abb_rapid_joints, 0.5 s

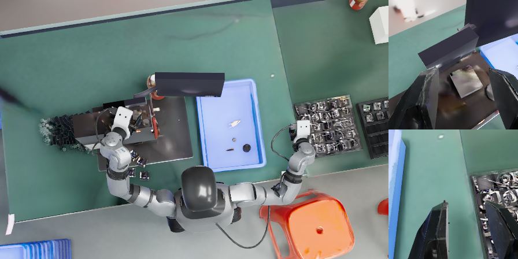R joints 2 -52 -51 -11 20 71 46, 240 -408 149, 76 -6 -65, -8 -100 0, 35. L joints -147 77 -76 24 -51 89 -60, 316 197 416, 70 -42 -57, -51 -86 1, 47. Camera -73 42 2013, 19 -3 -98, -14 -99 0
T_ROB_R: MoveAbsJ [1.8,-51.9,-51.5,-10.8,20.3,71.5,46.4], vmax, fine, tool0;
T_ROB_R: g_MoveTo 34.9;
T_ROB_L: MoveAbsJ [-147.2,76.7,-76.5,24.2,-51.3,89.3,-59.8], vmax, fine, tool0;
T_ROB_L: g_MoveTo 47.2;

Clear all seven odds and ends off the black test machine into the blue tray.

T_ROB_R: g_MoveTo 36.1;
T_ROB_L: MoveAbsJ [-146.4,80.0,-77.5,23.2,-96.2,91.7,-11.1], vmax, fine, tool0;
T_ROB_L: g_MoveTo 48.3;
